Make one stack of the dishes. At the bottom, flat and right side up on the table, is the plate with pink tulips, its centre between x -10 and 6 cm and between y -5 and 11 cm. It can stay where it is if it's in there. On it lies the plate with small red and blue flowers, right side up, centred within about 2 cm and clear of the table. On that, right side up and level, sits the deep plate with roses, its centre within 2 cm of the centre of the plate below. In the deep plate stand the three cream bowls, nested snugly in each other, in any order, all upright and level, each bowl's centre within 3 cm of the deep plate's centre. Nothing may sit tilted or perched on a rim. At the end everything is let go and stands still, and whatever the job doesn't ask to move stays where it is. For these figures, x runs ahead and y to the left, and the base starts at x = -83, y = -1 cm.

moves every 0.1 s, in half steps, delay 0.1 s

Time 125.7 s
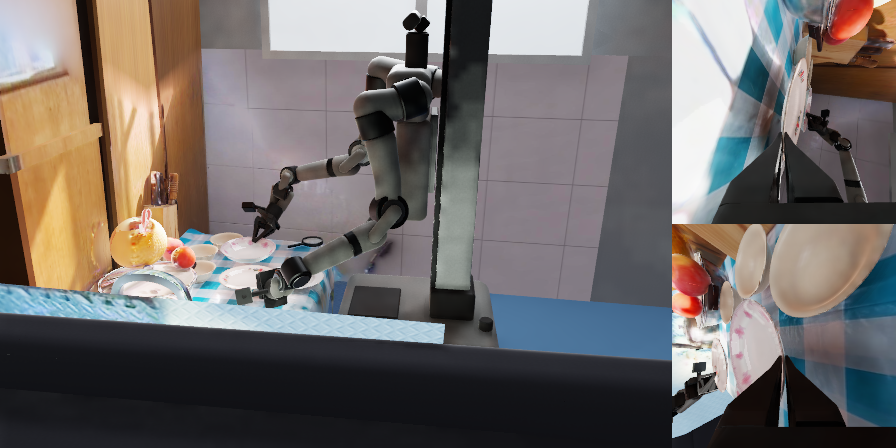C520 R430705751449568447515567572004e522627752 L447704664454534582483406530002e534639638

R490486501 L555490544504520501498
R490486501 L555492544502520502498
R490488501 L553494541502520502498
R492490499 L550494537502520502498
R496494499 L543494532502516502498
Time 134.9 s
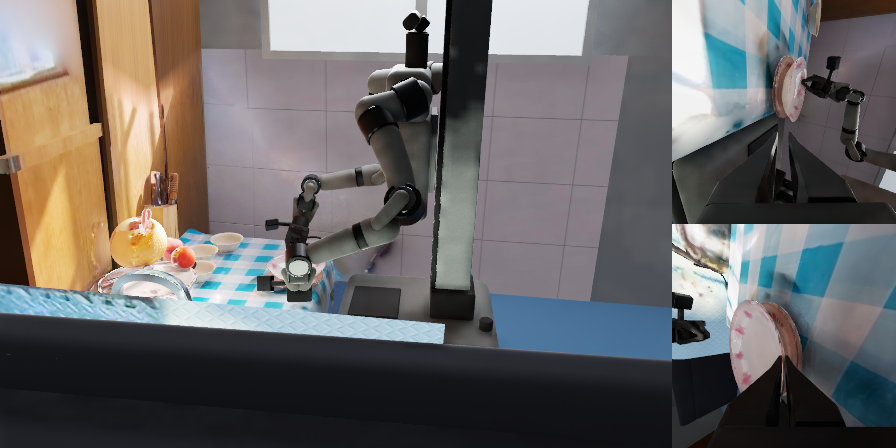C520 R463708718478567429484570570004e547636754 L473696655494540591497408540013e539624607

R489504496
R490506498
R491508497
R490502498
R492498499
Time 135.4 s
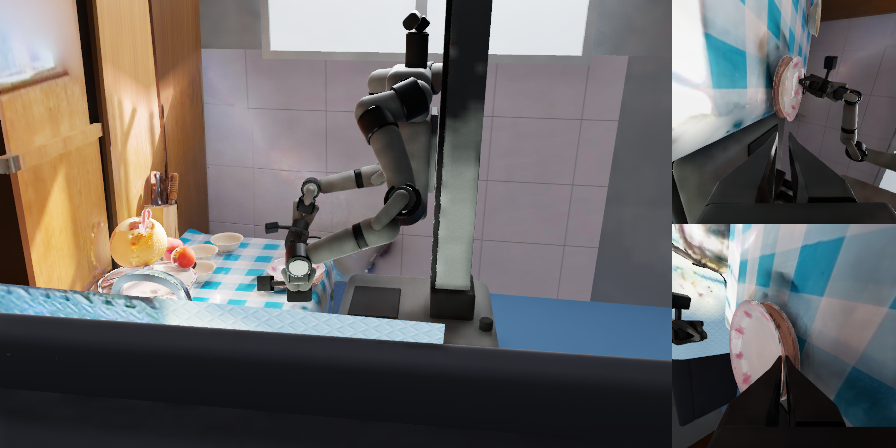C520 R462710718477566428484570569004e546636754 L473696655494540591497408540013e539624607

R492498499
R494498499
R492498499
R494498499
R494498501
R496498501
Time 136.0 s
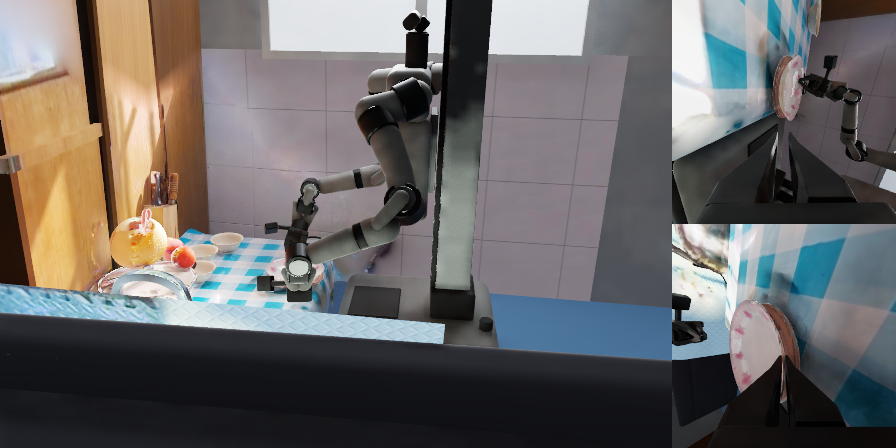C520 R462710717477566428484570569004e545636753 L473696655494540591497408540013e539624607

R496498501
hold
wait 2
R500500502500500498514
R500498502500500498511
R500498500500500500509
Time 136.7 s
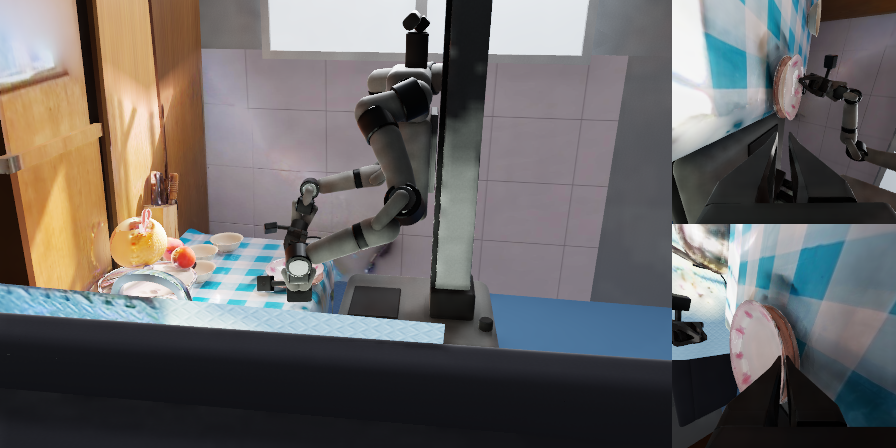C520 R461709718477566428483570569013e545636754 L473696655494540591497409540013e539624607

R504502501
R508504501
R506502501
R502486516
R497470531
R481460547504506497500
R469460561508510497500
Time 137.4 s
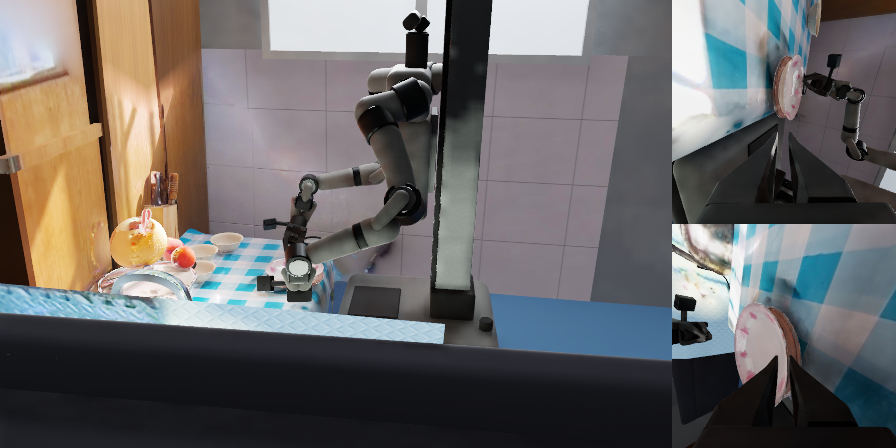C520 R461706721478566428485570570013e544635755 L473696655494540591497409540013e539624607

R457456561510510500500
R450462558510512500500
R450470558512514498500
R448472556512516496500
R463478536508510497500
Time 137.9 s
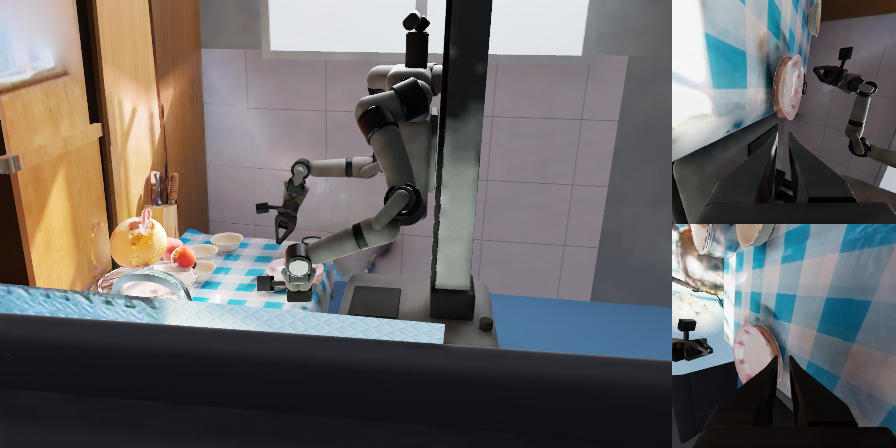C520 R450698736472573438495564577014e538633757 L473696655494540591497409540013e539624607

R461480536508510499500
R458482547510514497500
R448476560514518496500
R460476540510512499500
R457480535508510499500
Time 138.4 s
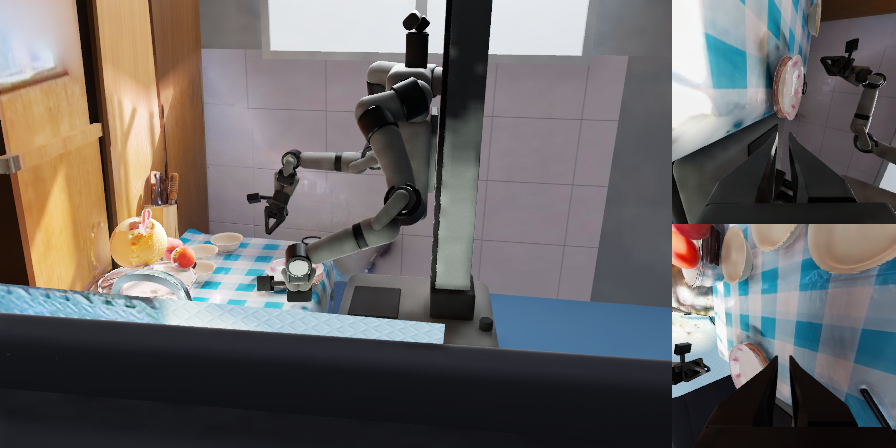C520 R440693747467578447505557582014e529629756 L473696655494540591497409540013e539624607

R454490545510514497500e455470507
R446490559514518496500e447462508
R453480539509510503500
R450484534508510501500
R448498542510514499500
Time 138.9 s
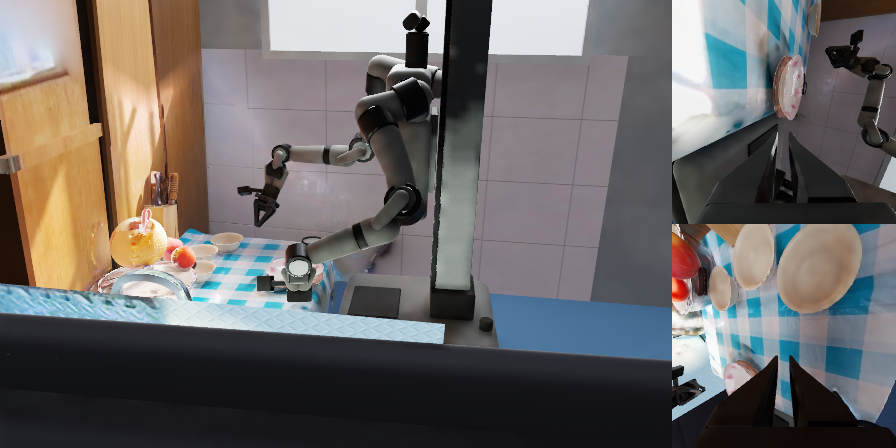C520 R431693756464583456515551585014e519622757 L473696655494540591497409540013e539624607

R439500554514516498500
R451488536510510500500
R448484532510510500500
R445494539510512500500
R451492538512512500500
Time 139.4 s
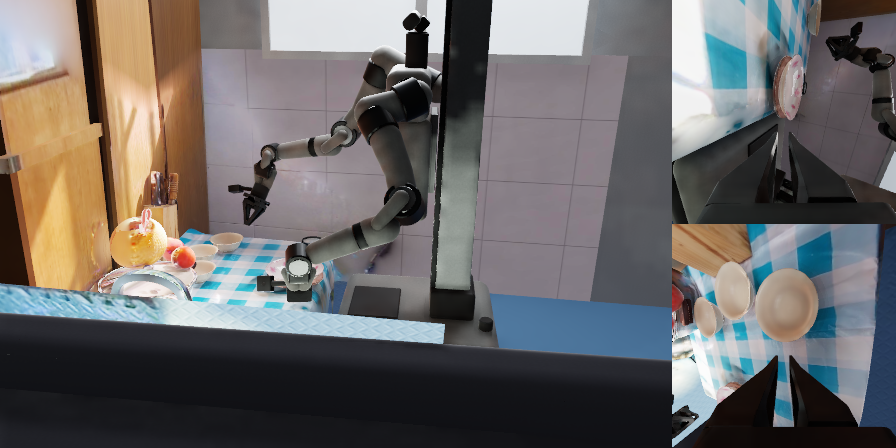C520 R423696768464588470528542586014e506611756 L473696654494541591497409541013e540626607

R452482515505504503500 L501504504
R461498512504504501500e478524489 L507514505
R481512511 L507510503
R486518516503504495500
R482512517504506497500 L500492500
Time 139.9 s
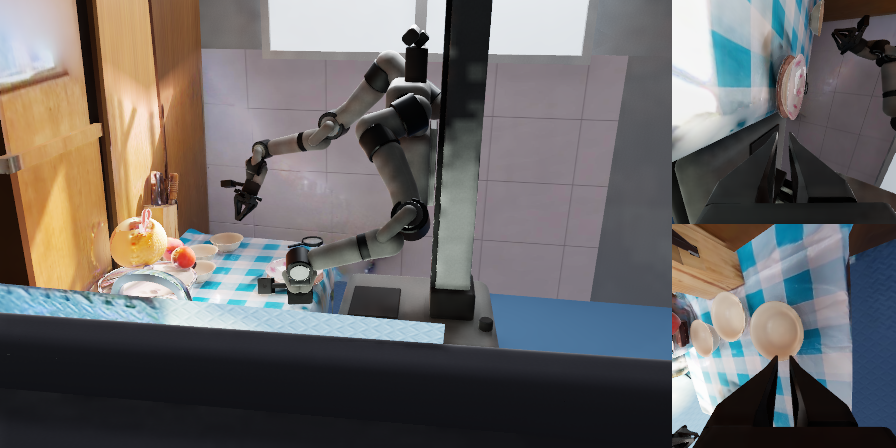C520 R414694772461589475532538586014e497608755 L473697654494541591497409541013e544637607

R476506518504506499500 L500492502
R477506511 L507498503
R483508511504502497500 L506498501
R484508513 L502492500
R483506511504504499500 L504494499
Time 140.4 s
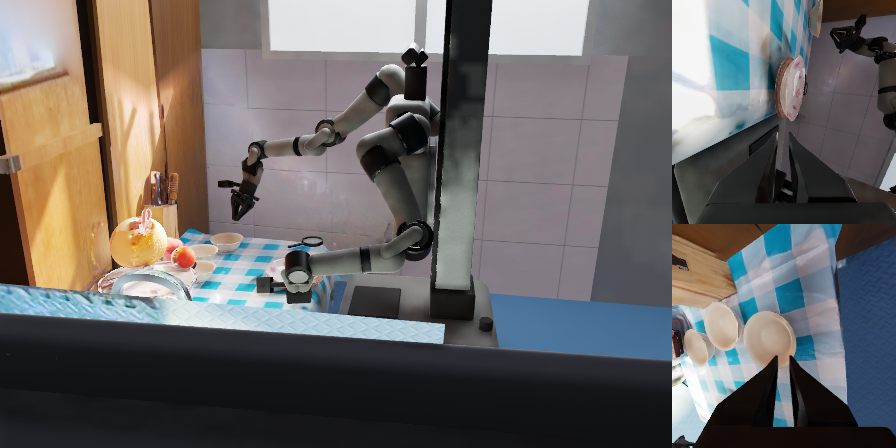C520 R411694775461590478535536586014e495613755 L473697655494541591497409541013e546649608

R484506513 L506494499
R489506508 L507494495
R493506505 L505492493
R499504506e499498496 L504494497e501498506
R501502506e501492496 L502488498e501488506
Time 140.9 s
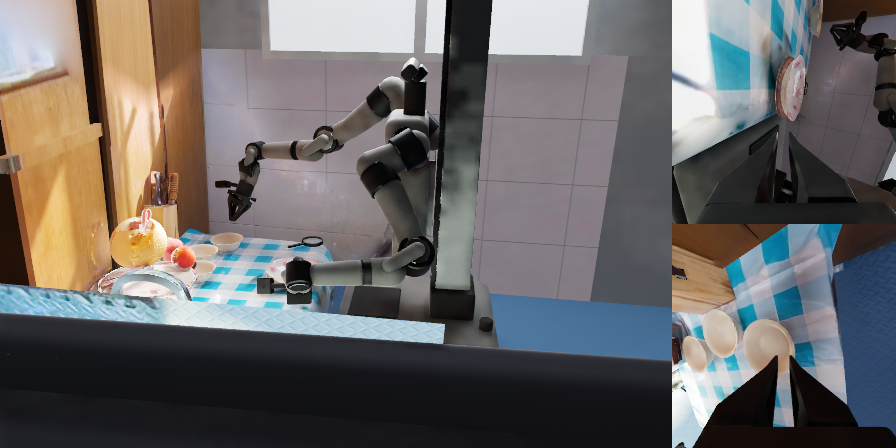C520 R409696777462590480537535586014e494618755 L473698655494540591497408540013e547657608

R496496499 L502488498e501486508
R491494495 L499492496e500486510
R496498499 L502496500e500486510
R504502501e502490498 L498496500e499484508
R509508503 L498494500e499482506
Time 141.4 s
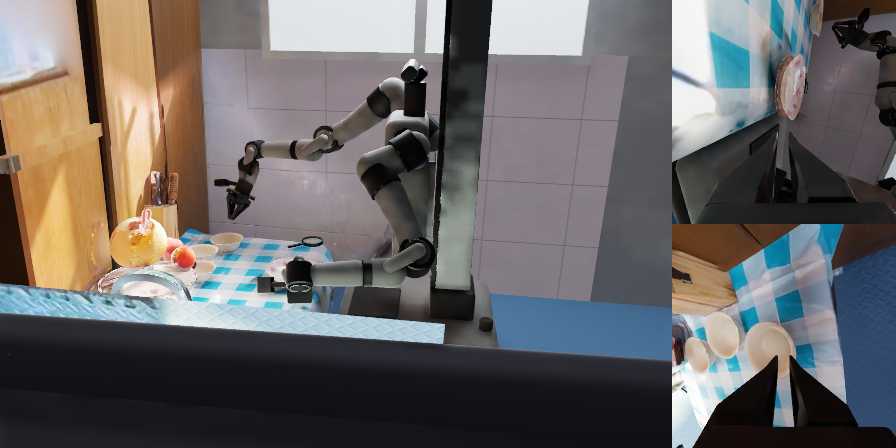C520 R409695776462590479536535586014e494618755 L473697655494541591497409541013e547658608

R499498504 Le499484508
Re502490498 Le499486508
R504504501e502486498 Le499486508
Le500486510
R492492501 L500504500e500486510
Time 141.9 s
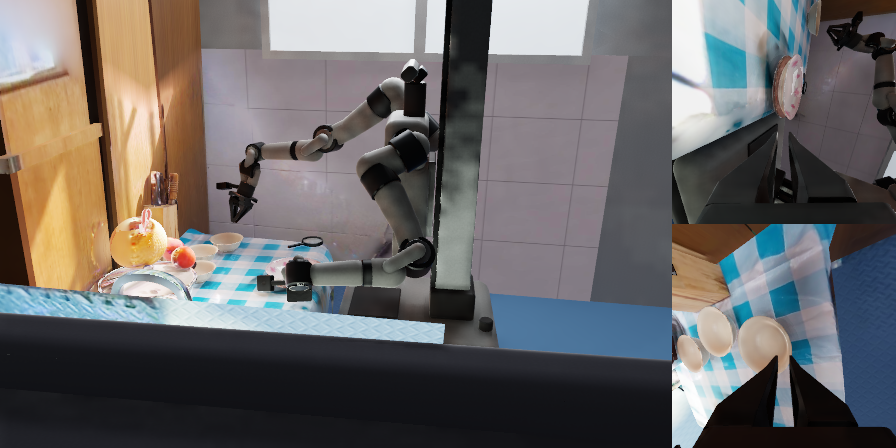C520 R409695777461590480536535586014e494617755 L473696654494541591497409541013e547658608

R496494501 Le500486512
R506504499e504488497 L498496502e500484510
R512512498e502486498 L500494502e499484508
Le500484510
R490486501 Le500484510
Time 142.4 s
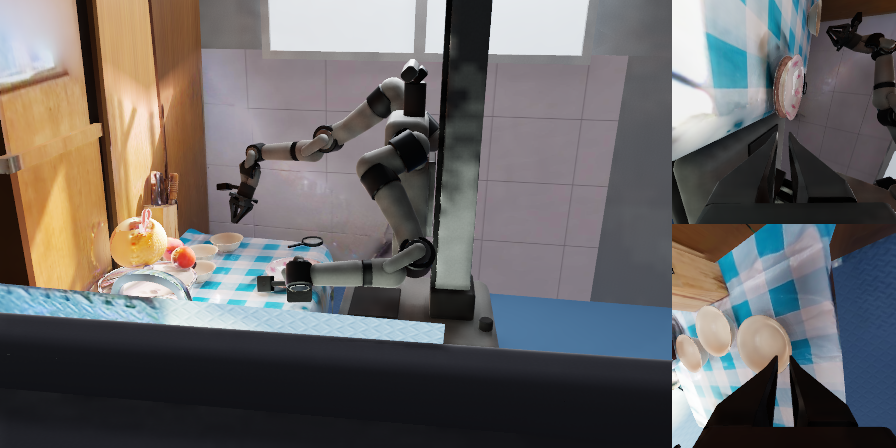C520 R410696777462590480537535586014e494617755 L473696655494540591497409540013e547658608

R496494501 Le500484510
R504506499e502490498 Le499484508
R510512500e502488498 Le499486508
R498500500 L500504498e500486510
R490488501 L500504498e500486512
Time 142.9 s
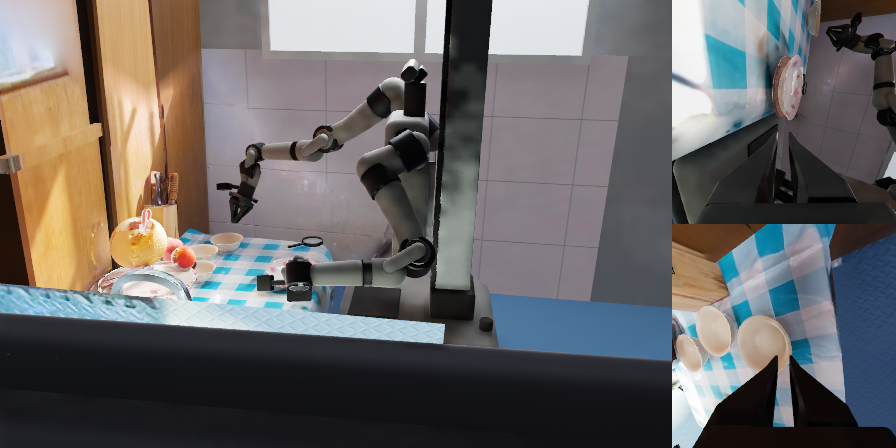C520 R409695777461590480536536586014e494617755 L473697654494542591497409541013e547658608

Re502488498 L500496502e500484510
R509508503 Le501482506
Le499484508
R495496497 Le500486510
R499500496 Le500486510
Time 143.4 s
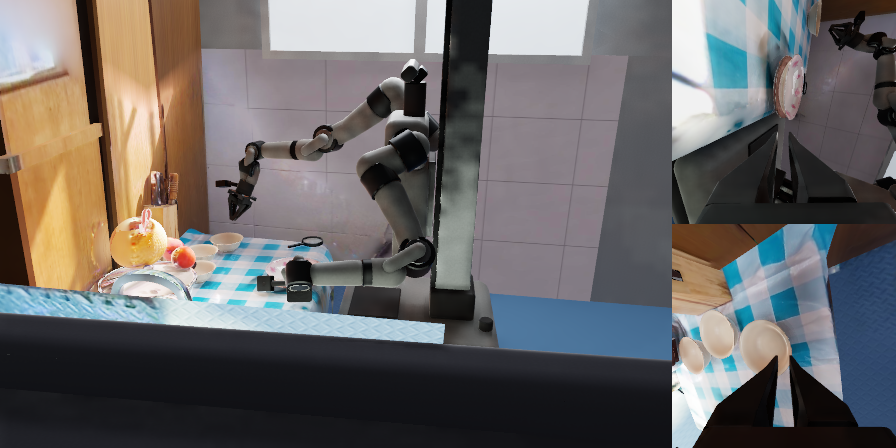C520 R409695777461590480537535586014e494617755 L473696655494541591497409540013e547658608

Le500486510
R504504499e502490498 Le501486508
R504502501e502484498 Le499484508
Le499486510
R490488501 Le499486510
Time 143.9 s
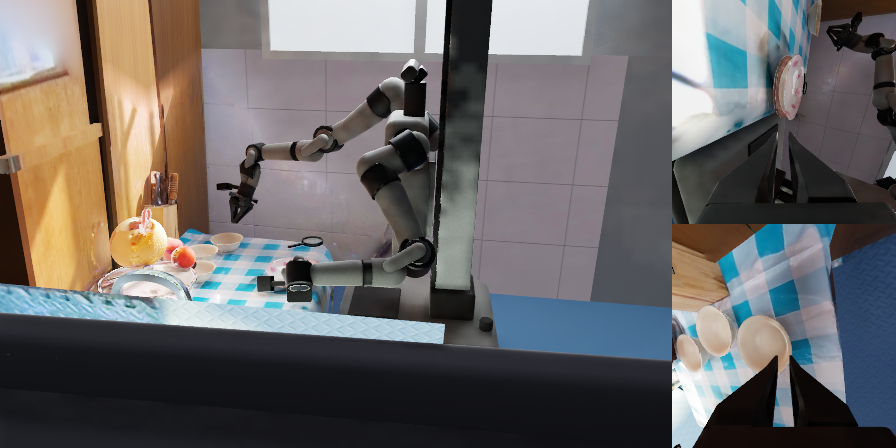C520 R410696777462590479537535586014e494618755 L473696655494541591497409540013e547658608

R494492501 Le499486510
R504504499e502490498 Le501486508
R508510501 Le501484508
R498498502 Le499486508
R496494499 Le499486510
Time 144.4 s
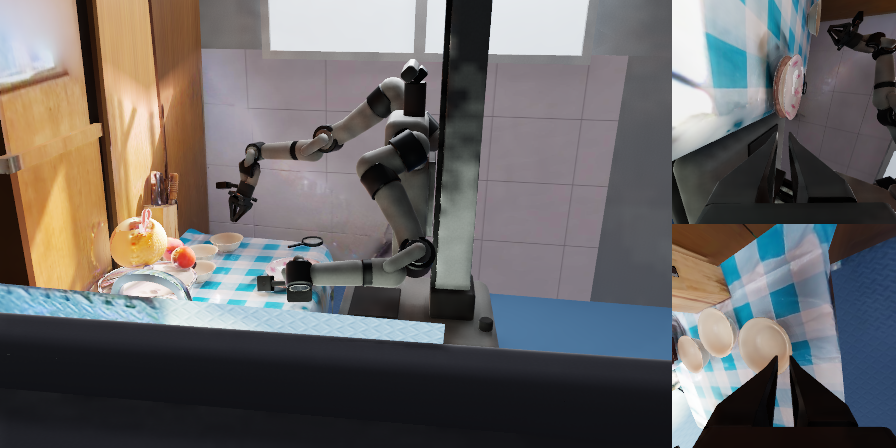C520 R408694777460590480536535586014e494617755 L473696654494541591497409541013e547658608

R504504497e502490498 Le501486508
R507506503 Le501484506
R494492503 Le499484508
R492490499 Le499486510
R496498499 Le499488510
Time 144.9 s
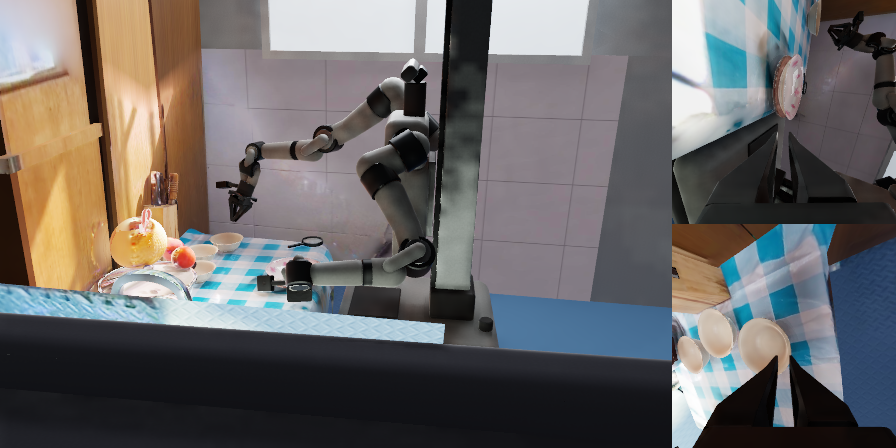C520 R408694777460590480536536586014e494619755 L473697654494541591497409541013e547658608

R502506500e504512497
R506514501502502498500e507532493
R498506502503502504500e514560486
R500508500501504508500e521578481
R511518490499502506500e527578478 L502504498
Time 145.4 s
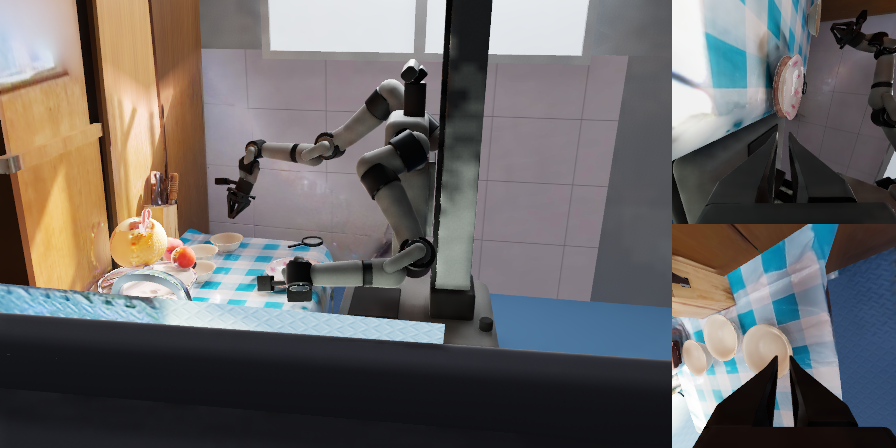C520 R407693778456588482536535586014e496625753 L473696655494541591497409541013e547658608

R520518487497502505500e527568480
R517510489e520548485
R505500491e509520493
R501500490
R499496490
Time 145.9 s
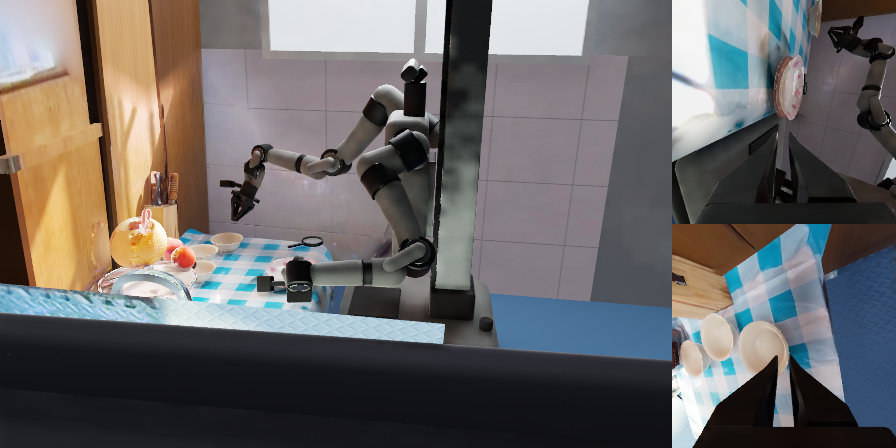C520 R410696778455587482537537585014e499636751 L473696654494541591497409541013e547657608

R499496490
R499498490
R499500492
R499500496
hold
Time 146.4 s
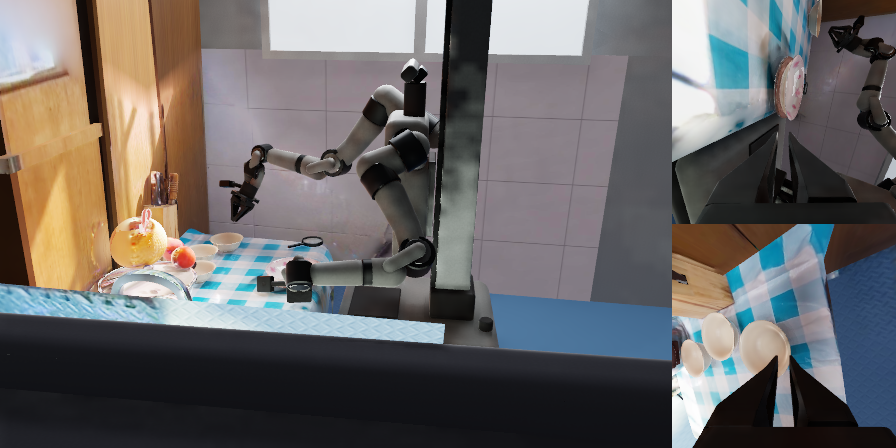C520 R410696777455587482537537586014e501638749 L473696654494541591497409541013e547657607

hold
R502504498501504508518
R503508495502506514518
R513526490501510520511
R517538491502514526500
R515544492502516530500
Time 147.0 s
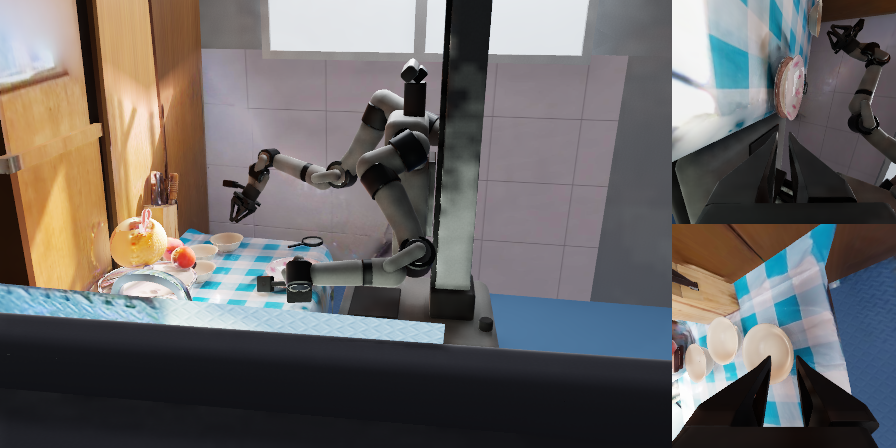C520 R410697776441579486535541584030e506647744 L473696654494541591497409541013e547657607

R515544490500514528500
R509526493500508516500
R501518496501506510500
R490506499502506512500
R492502499501504510500
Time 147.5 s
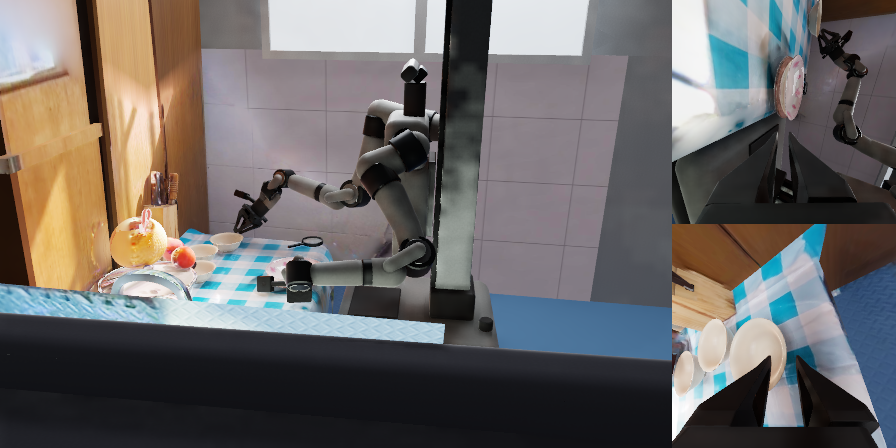C520 R411704774428569492535546582030e515658736 L473696654494541591497409541013e547657607

R498512498
R492510501
R486506502
R484502502
R481496505
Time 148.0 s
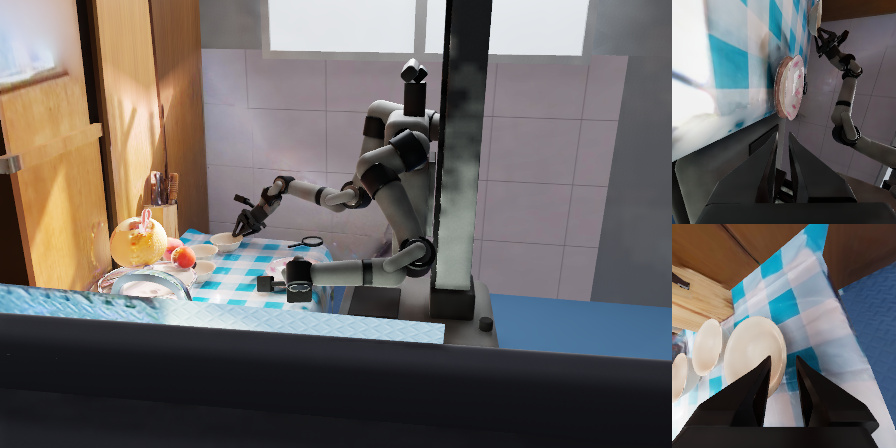C520 R410709773428568492534547582030e515658735 L473696654494541591497409541013e547657607

R485496506
R493494509
R496492511
R495490509
R495490509
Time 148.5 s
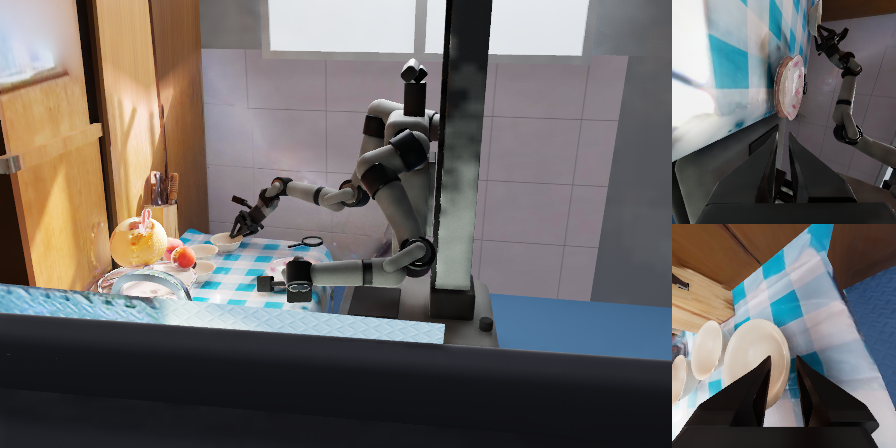C520 R409709773427568492534547582030e514657736 L473696654494541591497409541013e547657607

R495490509
R497492507
R499496504
hold
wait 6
R500498500500500500469
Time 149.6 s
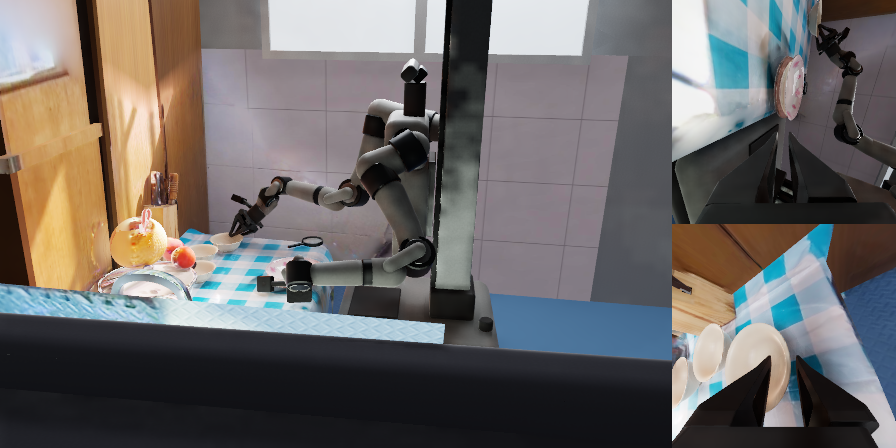C520 R408709773427568492534547582030e513657736 L473696654494541591497409541013e547657607

R500498500500500500469
R500498500500500500482
R500498500500500500495
R500498500500500500495
R502498500500500500495
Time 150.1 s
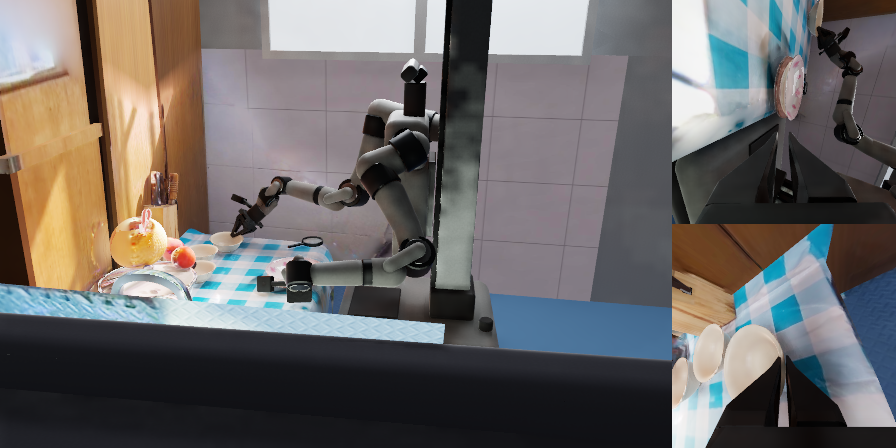C520 R408709773427568492534547582005e514657736 L473696654494541591497409541013e547657607

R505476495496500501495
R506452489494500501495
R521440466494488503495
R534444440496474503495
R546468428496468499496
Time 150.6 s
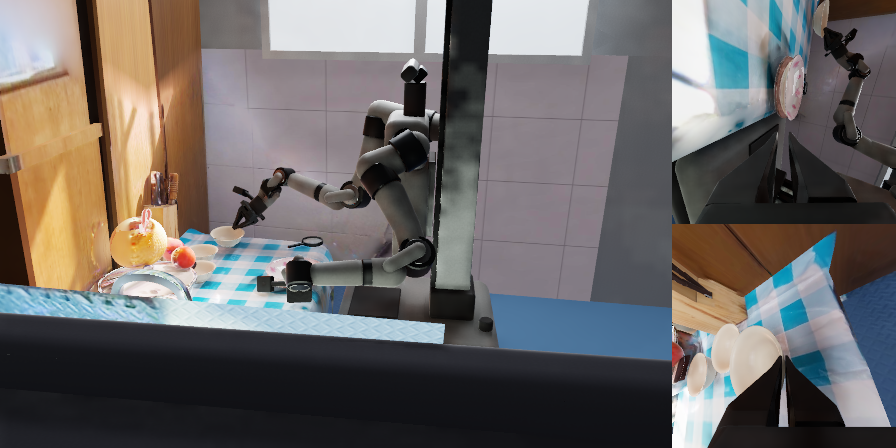C520 R411696768426566485526549583000e517659736 L473696654494541591497409541013e547657607

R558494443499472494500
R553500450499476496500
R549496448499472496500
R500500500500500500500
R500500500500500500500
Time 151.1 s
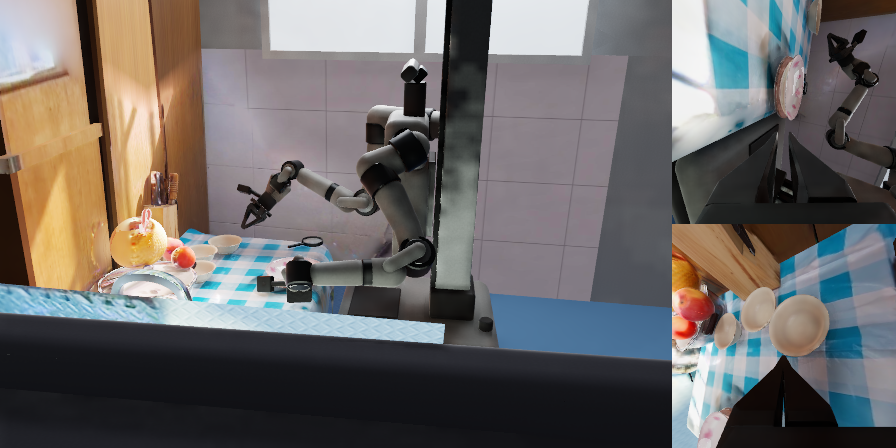C520 R420694757432567471511549586000e525665739 L473696654494541591497409541013e547657607

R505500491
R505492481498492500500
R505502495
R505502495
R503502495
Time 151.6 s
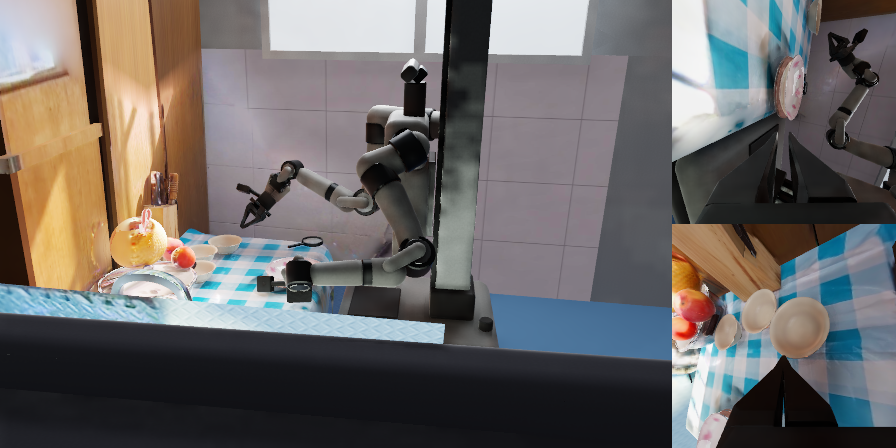C520 R420694757432567471511549586003e524664739 L473696654494541591497409541013e547657607

R505502495
R498504510500502498532
R490508526502506498532
R482508543502508500525
R473496547505508503506
R474494542505506503500
R480496531502504502500
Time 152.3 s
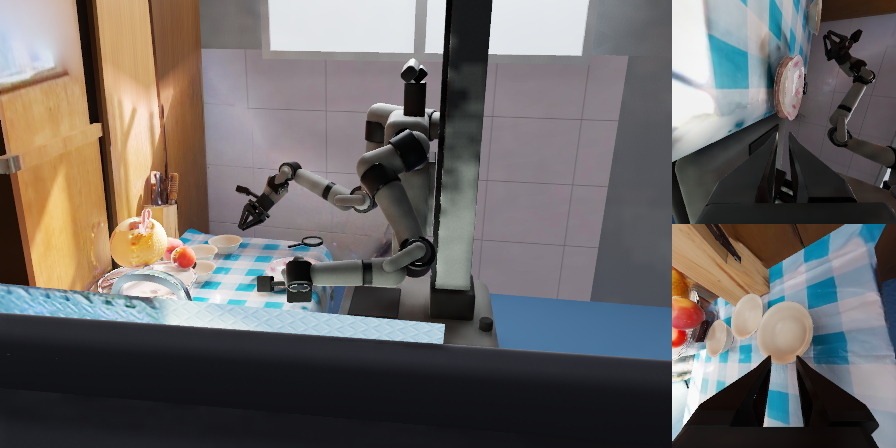C520 R417697764431568474516549586030e522662741 L473696654494541591497409541013e547657607

R484494529502504502500
R485494524
R487494522504504501500
R489494520
R489494520
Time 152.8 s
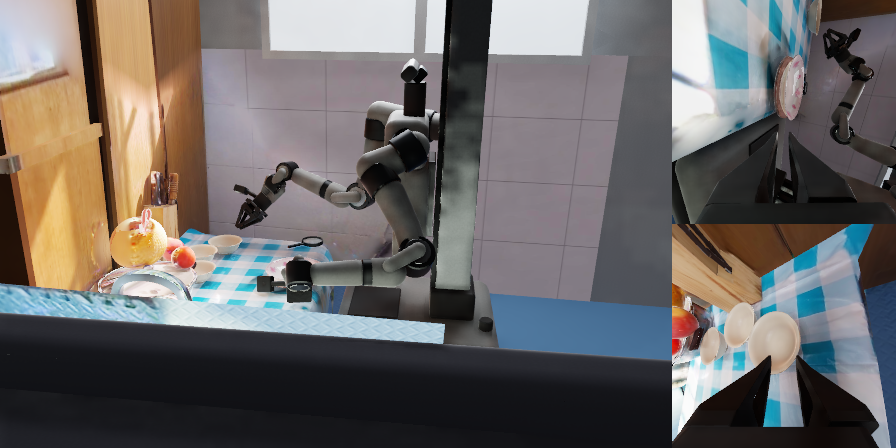C520 R414698768431568476518549586030e519660743 L473696654494541591497409541013e547657607

R489494520502504502500
R489494520
R492494513
R495492505
R495490505
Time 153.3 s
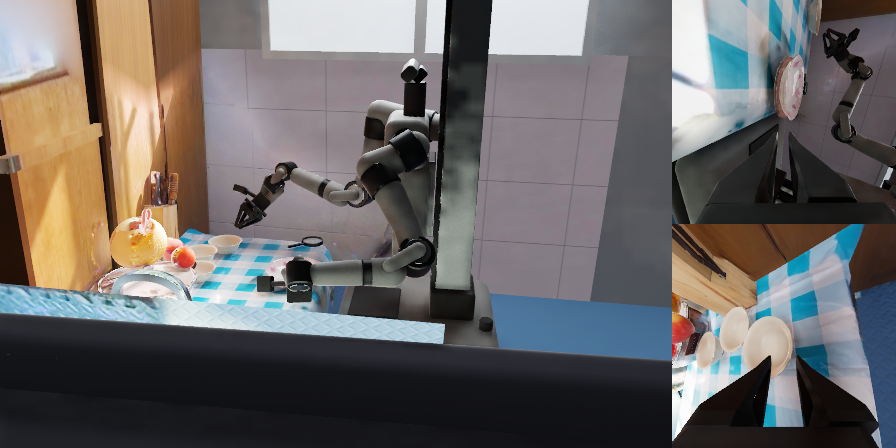C520 R414699770430568477519549585030e518659744 L473696654494541591497409541013e547657607

R495492505
R497492505
R496494503
hold
hold
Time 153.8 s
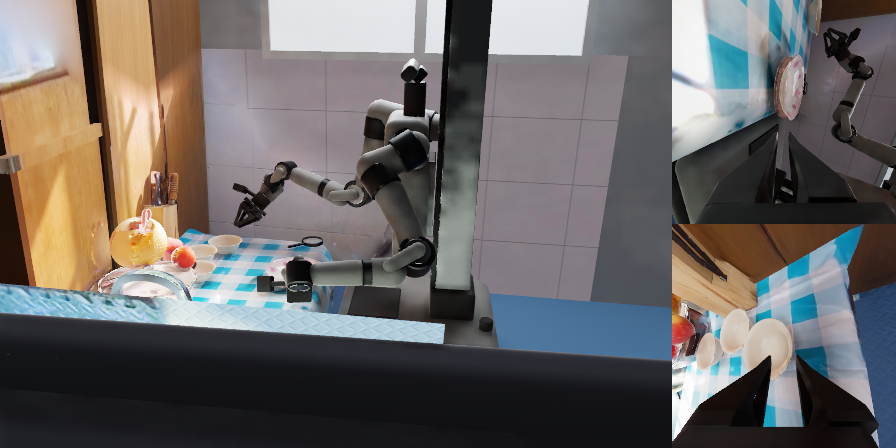C520 R412698771430568478519548586030e517659744 L473696654494541591497409541013e547657607

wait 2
R492514501
R482528501
R488524500
R488516498
R483512496
R485516494
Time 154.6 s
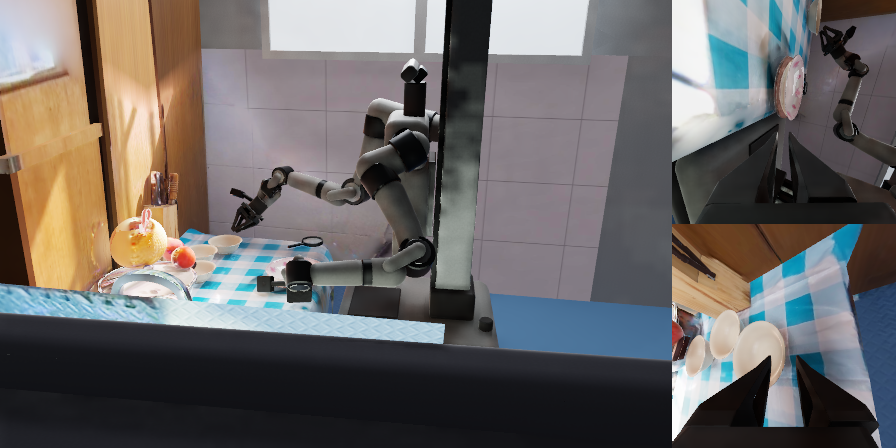C520 R409704772430568479519547586030e516657744 L473696654494541591497409541013e547657607

R491512493
R491506495
R489504494
R487506492
R489510492
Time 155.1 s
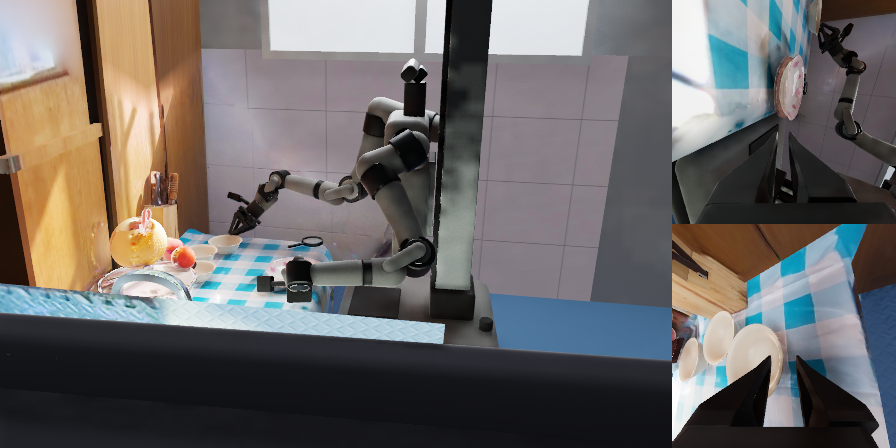C520 R407707771430568478519547586030e514655745 L473696654494541591497409541013e547657607

R489508494
R493504495
R495500497
R497496496
R499498496
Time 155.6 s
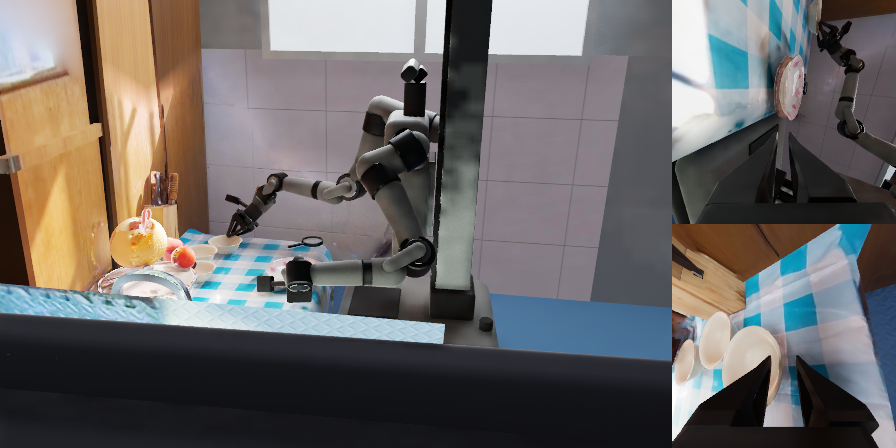C520 R406708771430568478519547586030e512654745 L473696654494541591497409541013e547657607

R499498496
R499500496
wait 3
R500498498500500500469
R500498500500500500469
R500498500500500500482
hold
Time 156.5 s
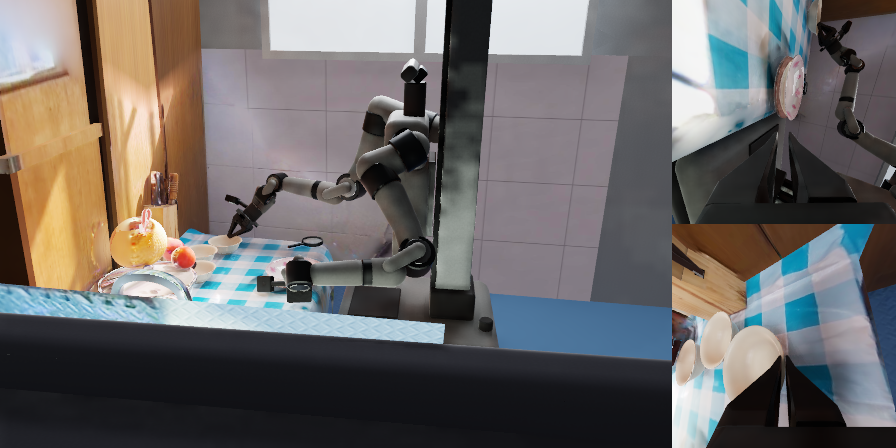C520 R406708771430568478519548586004e512654745 L473696654494541591497409541013e547657607

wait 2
R503476495498500500496
R507452491494500501496
R525440466494488501496
R541442439496476501496
R554468427498472498496
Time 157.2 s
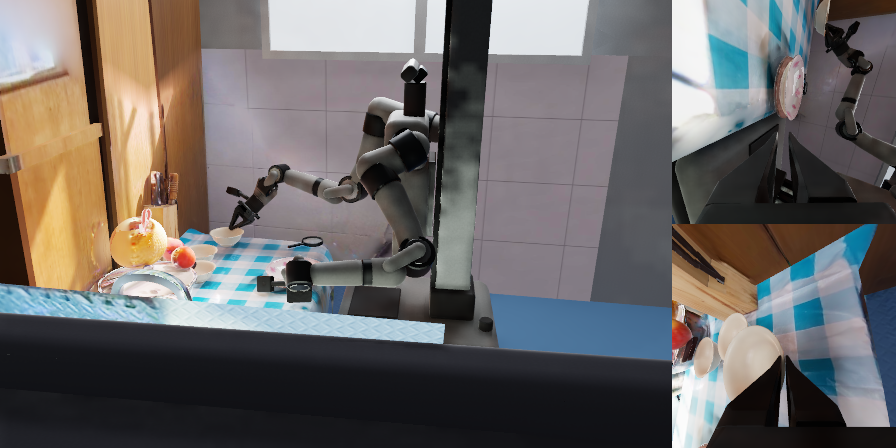C520 R409697765431567472513549586004e516657745 L473696654494541591497409541013e547657607

R560490440497474496496
R558494445499474496496
R554490443500474498496
R551486438500472498496
R552488440500472498496
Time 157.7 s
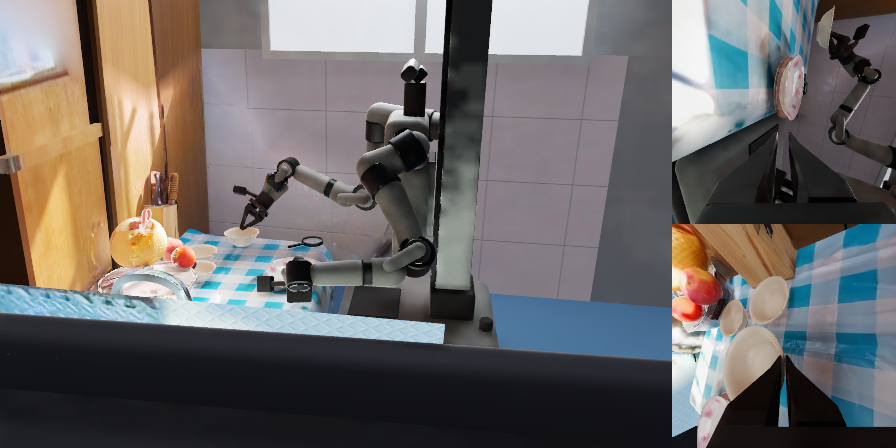C520 R422694750441568458494549587004e526663749 L473696654494541591497409541013e547657607

R552494442499472496496
R554498439497472496496
R556498439497472496496
R556500439500472498496
R556502439500472498496
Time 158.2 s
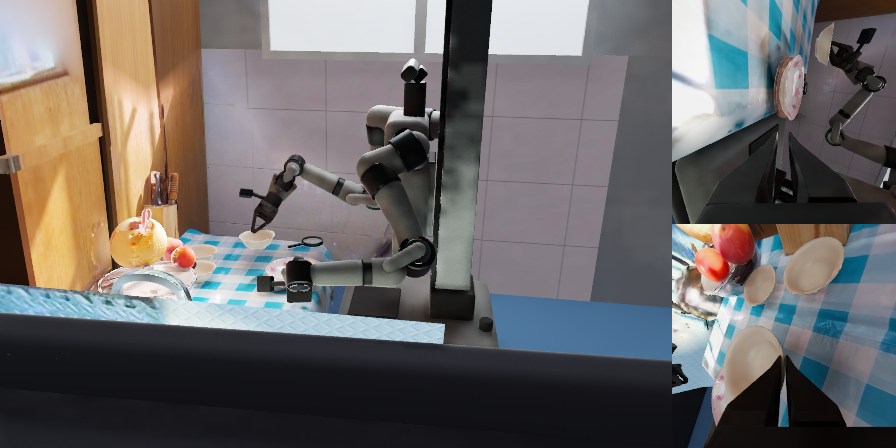C520 R434692735454569445473549583004e534664755 L473696654494541591497409541013e547657607

R556502439499472496496
R558502439499472496496
R557500437499472496496
R557500437497472496496e518484538
R558504439497472496496e514482538
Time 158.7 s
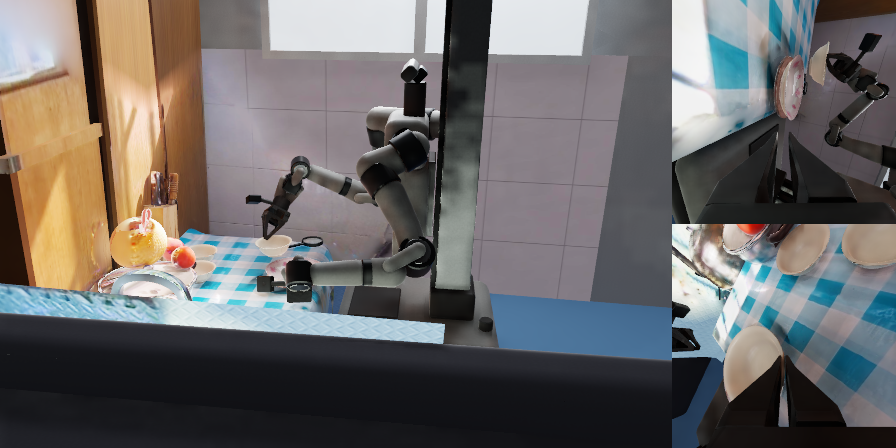C520 R448693719471570435456551574004e538663761 L473696654494541591497409541013e547657607

R553508448502474498496
R543502451502476500496
R526496468500484500496
R515510482500492502496
R512522484
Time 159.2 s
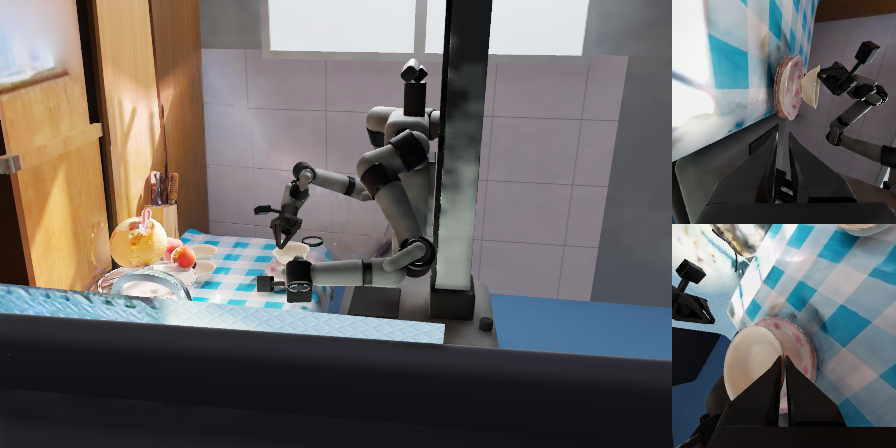C520 R455695711480571432447550568004e541661765 L473696654494541591497409541013e547657607

R517530481500496500496e510494511
R523532480e508492513
R515518494
R506512497
R505510493
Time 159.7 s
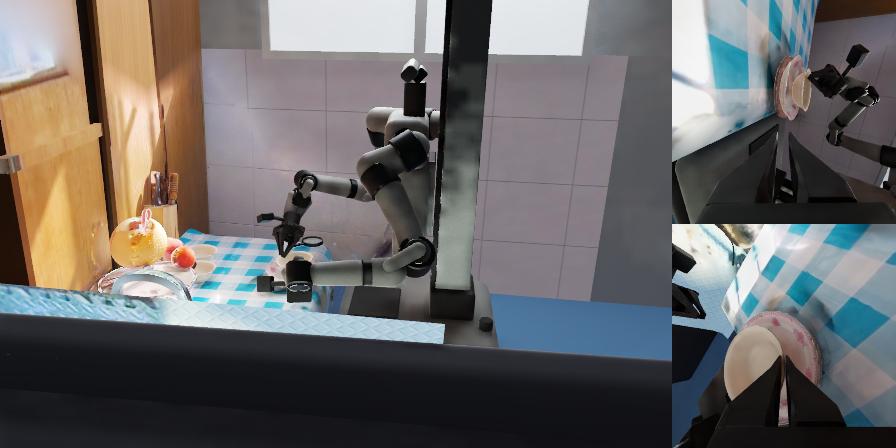C520 R457701708480571432445550567004e542660767 L473696654494541591497409541013e547657607

R505516495
R507518495
R510518497
R510516497e501492510
R510512497e500490510
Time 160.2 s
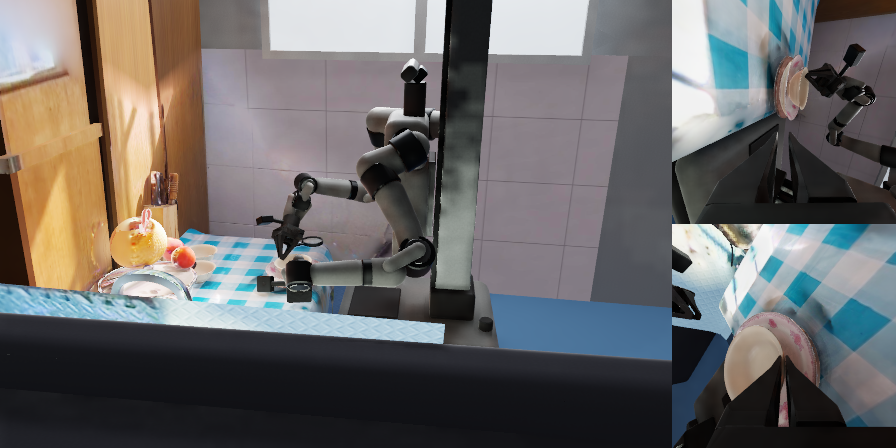C520 R457704708480571432445549568004e542660767 L473696654494541591497409541013e547657607

R508506497
hold
hold
hold
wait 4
R504500499500498498514
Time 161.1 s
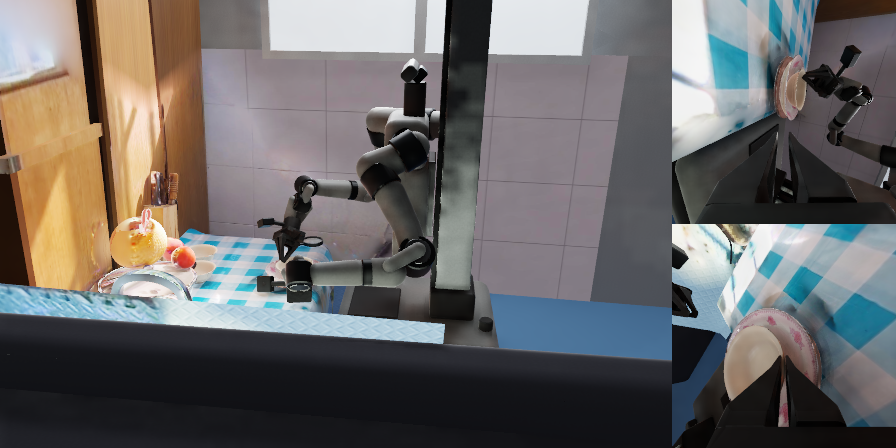C520 R458705708480571432445550567004e542660768 L473696654494541591497409541013e547657607

R502500500500500498511
R502500500500500500509
hold
hold
hold
